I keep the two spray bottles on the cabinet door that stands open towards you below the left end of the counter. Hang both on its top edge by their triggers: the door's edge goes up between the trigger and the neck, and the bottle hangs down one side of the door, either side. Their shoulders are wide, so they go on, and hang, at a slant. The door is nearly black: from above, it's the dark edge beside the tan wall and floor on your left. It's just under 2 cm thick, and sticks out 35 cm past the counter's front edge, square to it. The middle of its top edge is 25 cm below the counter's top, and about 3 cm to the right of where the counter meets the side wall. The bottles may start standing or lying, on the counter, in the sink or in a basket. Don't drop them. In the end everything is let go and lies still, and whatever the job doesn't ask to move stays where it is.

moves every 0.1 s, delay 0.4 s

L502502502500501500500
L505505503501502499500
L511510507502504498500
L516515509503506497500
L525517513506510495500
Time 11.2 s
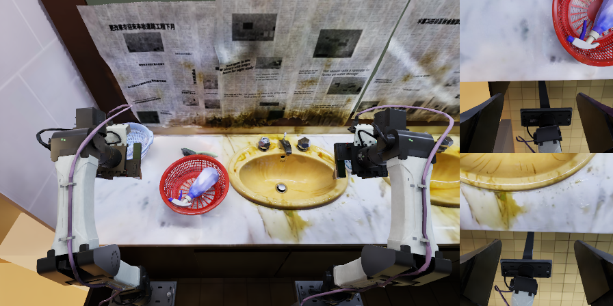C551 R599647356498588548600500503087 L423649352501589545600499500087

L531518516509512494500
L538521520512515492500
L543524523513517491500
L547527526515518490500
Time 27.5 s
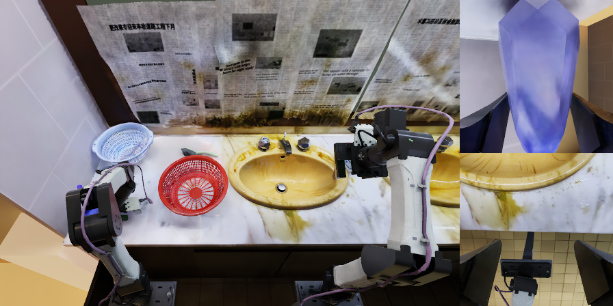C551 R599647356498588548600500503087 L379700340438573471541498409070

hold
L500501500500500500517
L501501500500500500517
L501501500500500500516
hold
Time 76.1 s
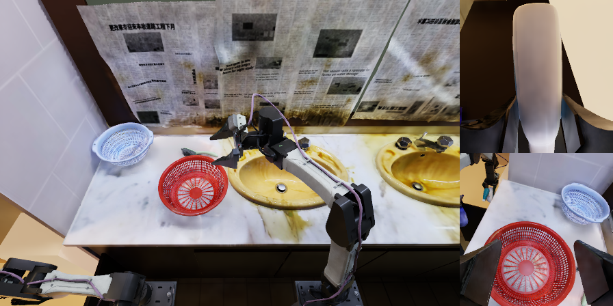C551 R489639373401506489488476596087 L320780292509599509498492600046

L537515485491503486490
L533508488493503487490
L525500491495502490490
L518498494497501492490
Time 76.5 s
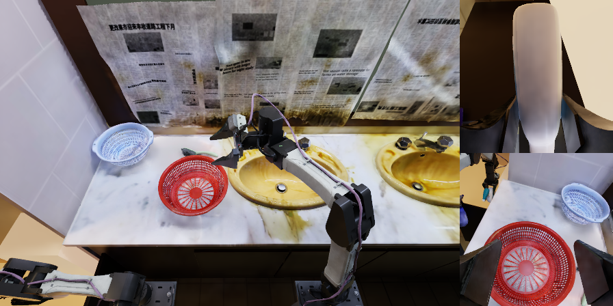C551 R489639373401506489488476596087 L319781292509599508498492600046

L514499497498500494490
L511499499499500496490
L507500500
L504500500
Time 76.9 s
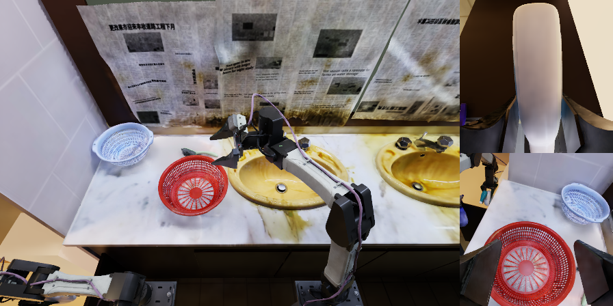C551 R489639373401506489488476596087 L326785289517599502501498600046

L497497501
L494497501
L494497501
L494497501
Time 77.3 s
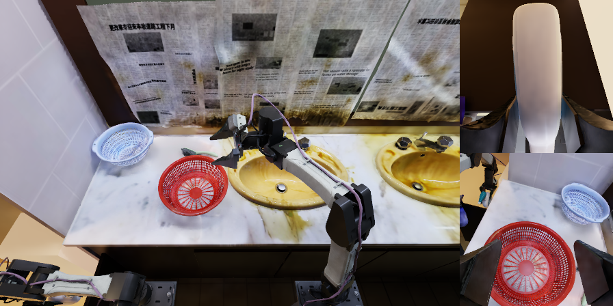C551 R489639373401506489488476596087 L330785289522598500501500600046

L494497501
L494497501
L494497501
L494497501
L495497501
L495497501
L495497501
L495497501
L496497501
L496497500
L499498500
L502499500
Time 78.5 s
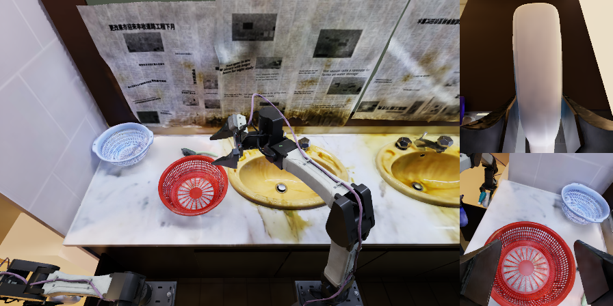C551 R489639373401506489488476596087 L330785289522597500501500600046

L504500500501499501490
L505500499
L504500499501498502490
L502500499501498503490
L502500500501498503490
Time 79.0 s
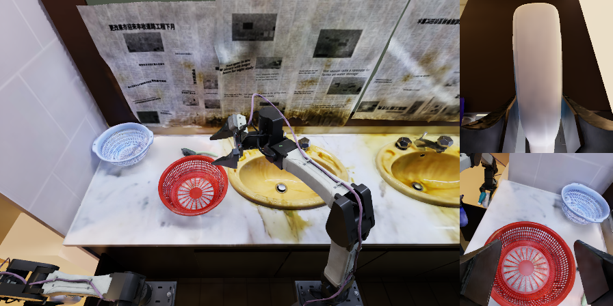C551 R489639373401506489488476596087 L331786289522597500501500600046

L501500500501498503490
L501501500501497503490
L502502500501497503490
L502504500501497502490
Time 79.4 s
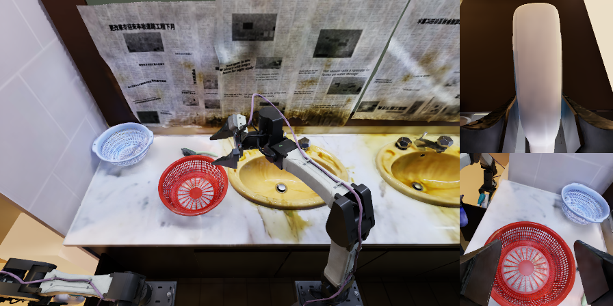C551 R489639373401506489488476596087 L334786288523597500501500600046

L501504500501497502490
L499505500501498502490
L499507500
L500507500
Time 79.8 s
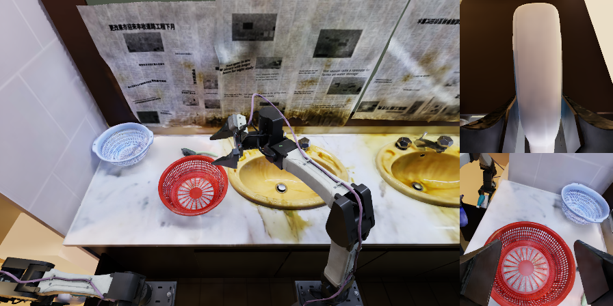C551 R489639373401505489488476596087 L336787288521598500501500600046

L501509500
L502511500
L503513500
L503516500501498498490
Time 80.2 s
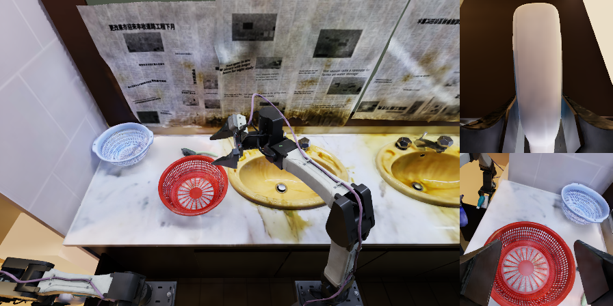C551 R489639373401505489488476596087 L335789288519598500501500600046

L503518500501498497490
L506521500501498496490
L517525499501498493490
L526528499501498489490
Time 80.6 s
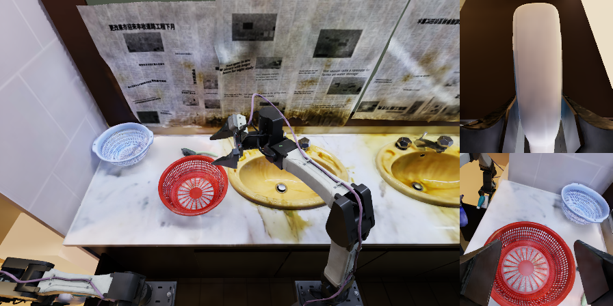C551 R489639373401505489488476596087 L335789288518598500501500600046

L528528499501498489490
L525527499501498490490
L524524499501498490490
L524524499501498490490
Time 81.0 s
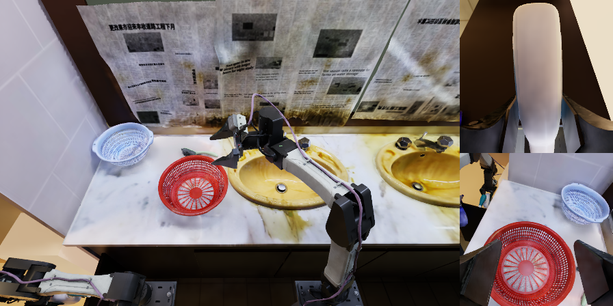C551 R489639373401505489488476596087 L329789289513599501501499600046

L525525499501498491490
L526525499501498491490
L525524499501498491490
L524526499501498492490
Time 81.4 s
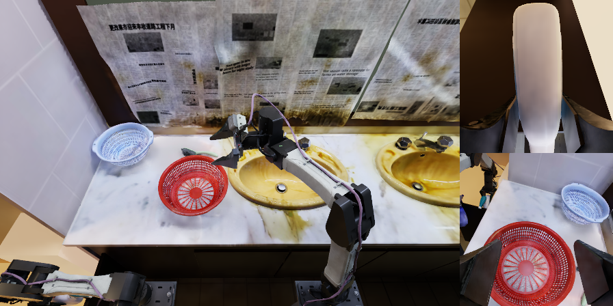C551 R489639373401505489488476596087 L329793289515599501501499600046

L525526499501498492490
L525525499501498492490
L524524499501498492490
L525522499501498492490
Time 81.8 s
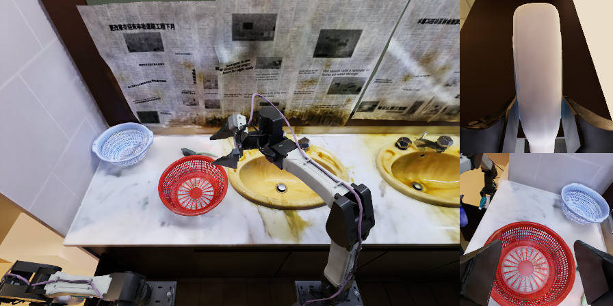C551 R489639373401505489488476596087 L329795289515599500501499600046

L526520499501498491490
L526518499501498491490
L526518499501498491490
L526518499501498491490
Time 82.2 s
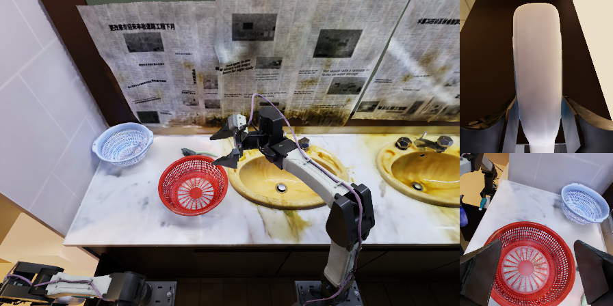C551 R489639373401505489488476596087 L329797289515599501501499600046

L525517499501498492490
L524513499501498492490
L500500500500500500490
L500500500
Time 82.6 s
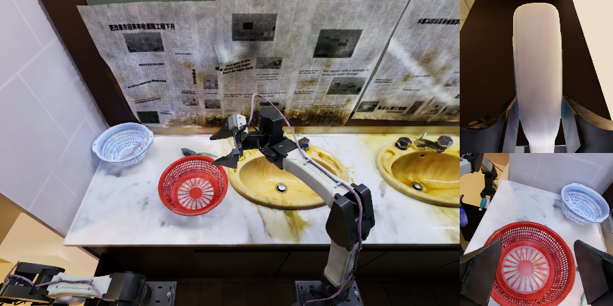C551 R489639373401505489488476596087 L329798289516599501500499600046

hold
hold
L499492500
L498485500
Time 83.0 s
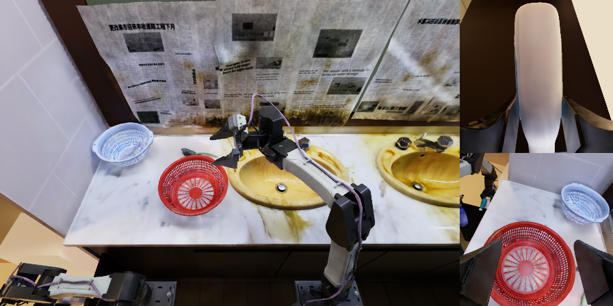C551 R489639373401505489488476596087 L330800289516599502500498600046

L498474500
L498463499
L498452499
L499445499
L502447499
L505451498500500497490
L509461498499500496490
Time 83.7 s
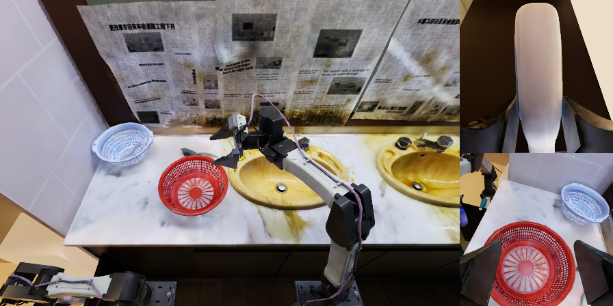C551 R489639373401505489488476596087 L330799289514599502499498600046

L501471498
L486473499500500506490
L487474499500500505490
L490477499500500504490
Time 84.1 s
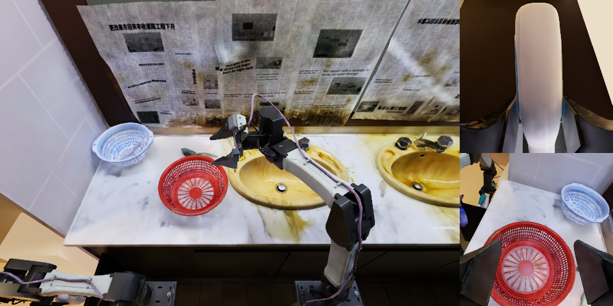C551 R489639373401505489488476596087 L335790289521598501499499600046

L493479499500500503490
L494482499500500503490
L495485499
L496487499
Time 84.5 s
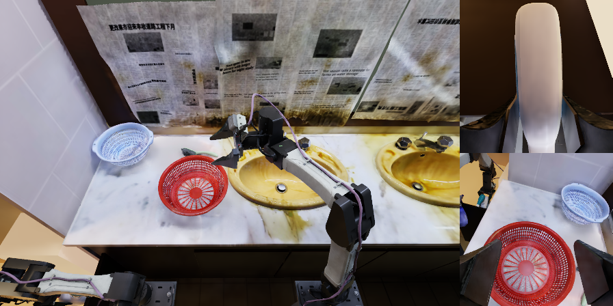C551 R489639373401505489488476596087 L337788289523597501499499600046

L496487499
L496486499
L496485499
L496485499
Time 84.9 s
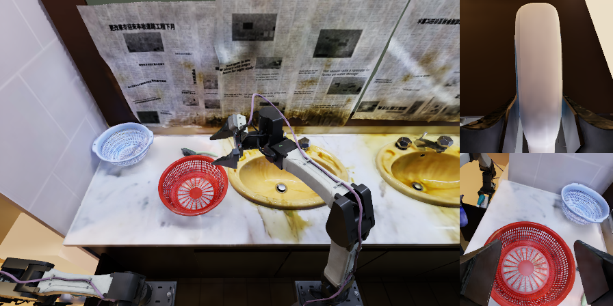C551 R489639373401505489488476596087 L337789289522598501499499600046

L496485499
L496485499
L496486499
L497489499
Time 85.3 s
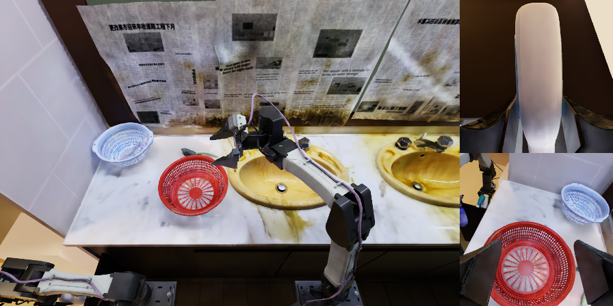C551 R489639373401505489488476596087 L338789289521598501499499600046

L497492499
L497495499
L497498499
L497499500
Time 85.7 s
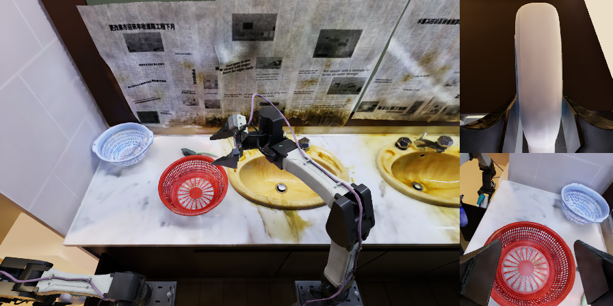C551 R489639373401505489488476596087 L337787289521598502499499600046

L497500500
L497500500
L497500500
L497500500
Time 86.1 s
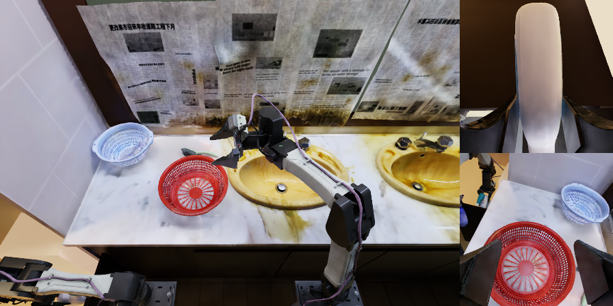C551 R489639373401505489488476596087 L337785289521598502499499600046

L497500500
L497500500
L497500500
L497500500
L497500500
L497500500
L497500500
L497500500
L497500500
L497500500
L497503500
L497506500
L497508500
L497510500
L497513500
L498516500
L500519500
L503523500
L505525499
L507528499
L509532499
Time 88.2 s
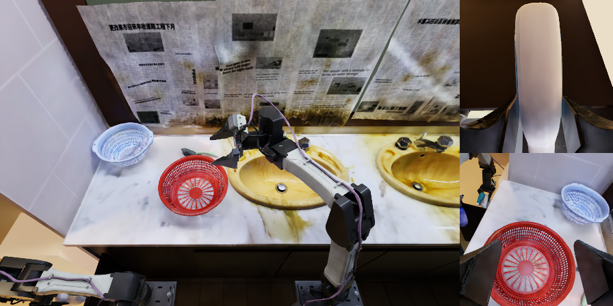C551 R489639373401505489488476596087 L336785289520598502499499600046

L510531499499500497490
L511531499499500496490
L511531499499500496490
L510529499499501496490
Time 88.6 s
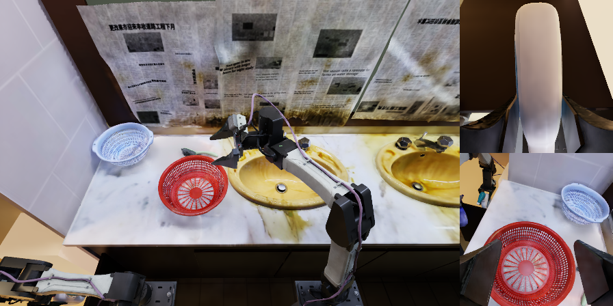C551 R489639373401505489488476596087 L334785289518598502499498600046

L512530499499501496490
L513530499500501495490
L513529499500500495490
L514530499500500495490
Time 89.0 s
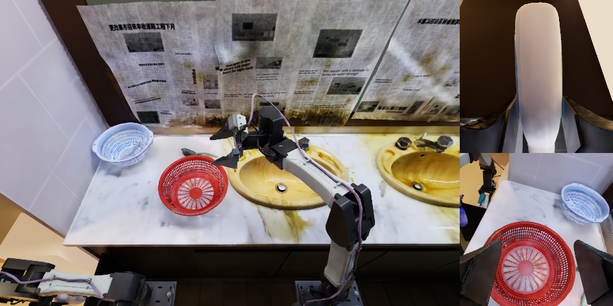C551 R489639373401505489488476596087 L333788289519598502499499600046

L515529499499500496490
L515529499499500496490
L515529498499500496490
L513531499500501497490
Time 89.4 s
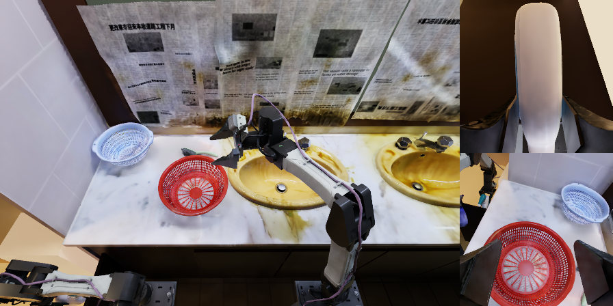C551 R489639373401505489488476596087 L333791289520598502499499600046

L514530499500501497490
L514531499
L513533499
L513534499
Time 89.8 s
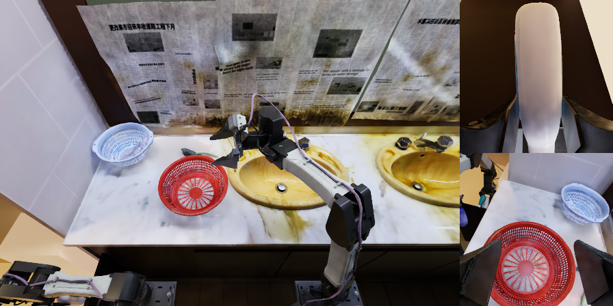C551 R489639373401505489488476596087 L333793289521598502499499600046

L513534499
L512532499
L511530499
L510529499
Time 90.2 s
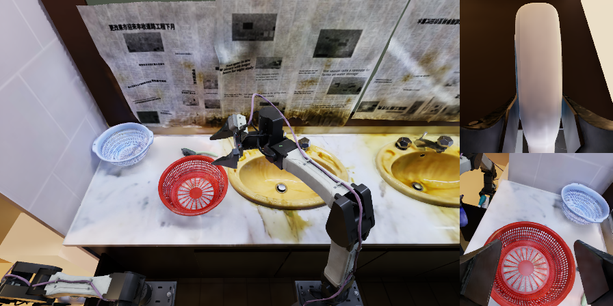C551 R489639373401505489488476596087 L333794289523597501499499600046

L510529499
L510529499
L510527499
L507521499
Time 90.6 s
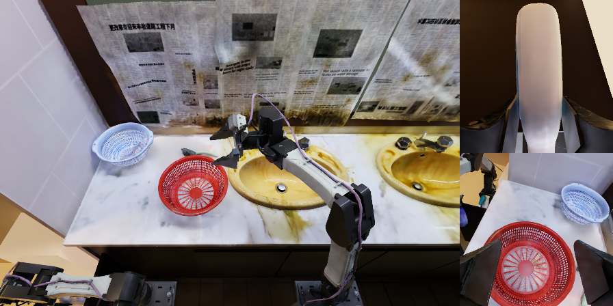C551 R489639373401505489488476596087 L334795289524597501499499600046

L501514500
L500500500500500500490
L500500500
hold
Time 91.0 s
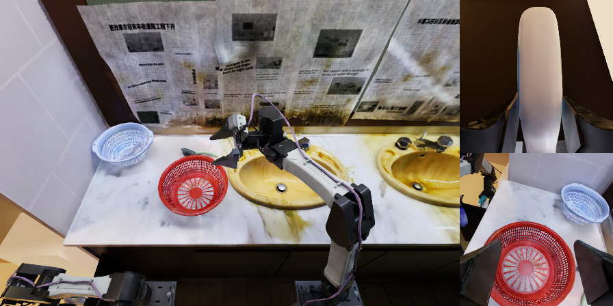C551 R489639373401505489488476596087 L337799289526597501499499600046

hold
L501497500
L501497500
L501497500
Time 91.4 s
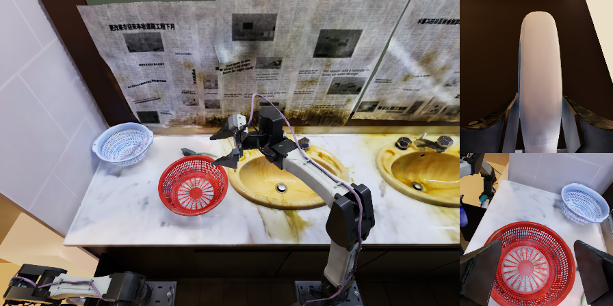C551 R489639373401505489488476596087 L336801289524597501499499600046

L499491500500500501490
L498485501
L498481501500500505490
L497476501500500508490
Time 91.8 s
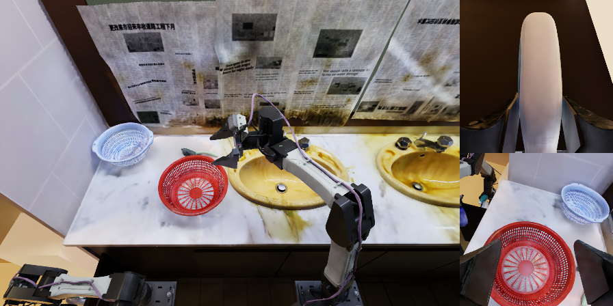C551 R489639373401505489488476596087 L336801289524597501499499600045

L497472501500500511490
L496468501500500513490
L496466501500500515490
L496465502500500517490
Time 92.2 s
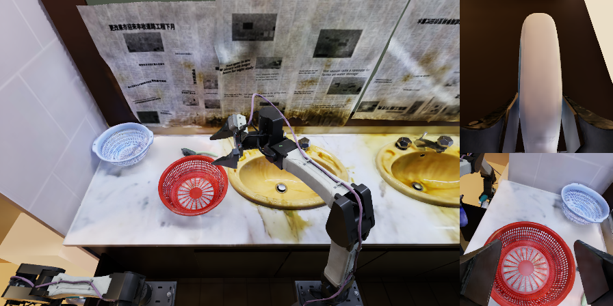C551 R489639373401505489488476596087 L336801289521598502499499600045

L496466502499500519490
L496467501499500520490
L497469501499499521490
L498470501499499522490
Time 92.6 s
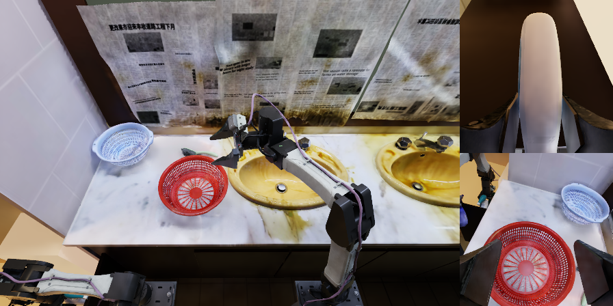C551 R489639373401505489488476596087 L337798289509600502499498600045

L500473502499499521490
L501476503499499520490
L502482503499500514490
L503487503499499509490
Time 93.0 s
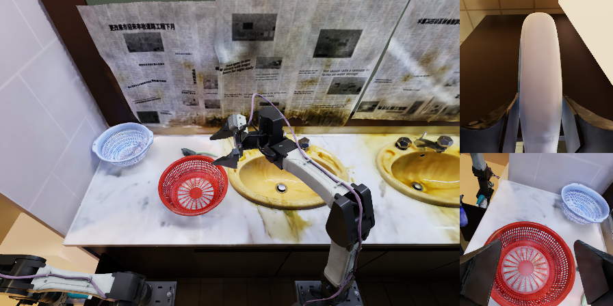C551 R489639373401505489488476596087 L337791288486599502500498600045

L503489503500499504490
L503489503
L503489503
L504489503
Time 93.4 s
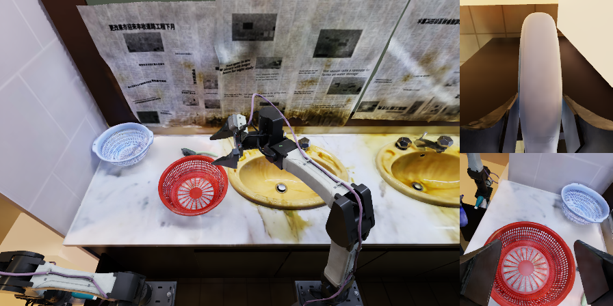C551 R489639373401505489488476596087 L338787288469595501500499600045

L504489503
L502489503
L502492503
L503496502
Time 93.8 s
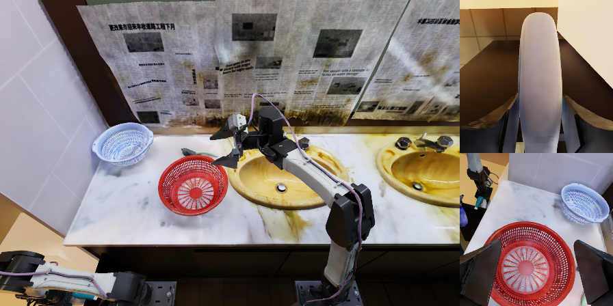C551 R489639373401505489488476596087 L338787288467594501500499600045

L503498501
L503499500
L503500500
L503500500
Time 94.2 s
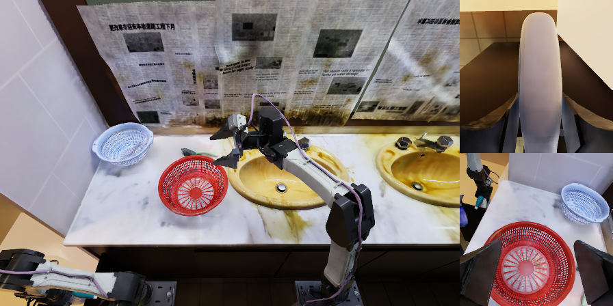C551 R489639373401505489488476596087 L338785288465594501500499600045

L502500500
L502503500
L501507500
L501508500
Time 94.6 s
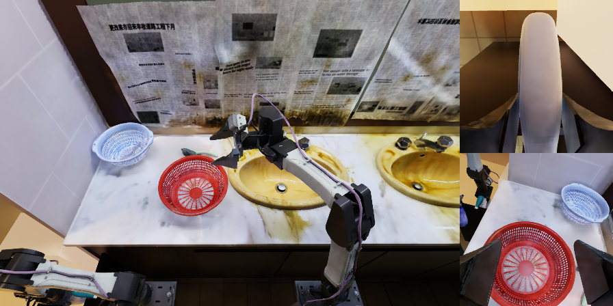C551 R489639373401505489488476596087 L338785288465594501499499600045

L501511500
L500514500
L500516500
L500518500
L500522500500501498490
L499523500
L499524500500501497490
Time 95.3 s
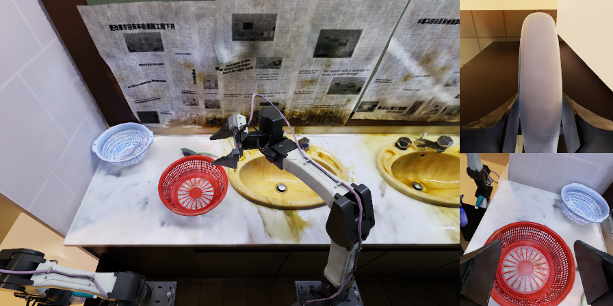C551 R489639373401505489488476596087 L338784288465594501499499600045

L499523500500501497490
L499522500
L499522499500500497490
L499523499500500496490
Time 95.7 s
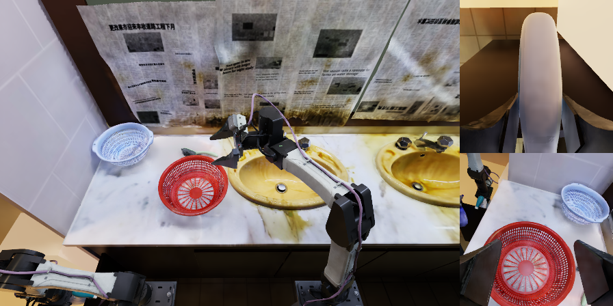C551 R489639373401505489488476596087 L338786288467594500499499600045

L500523499500500496490
L500523499500500497490
L500523499500500497490
L500523499500500497490
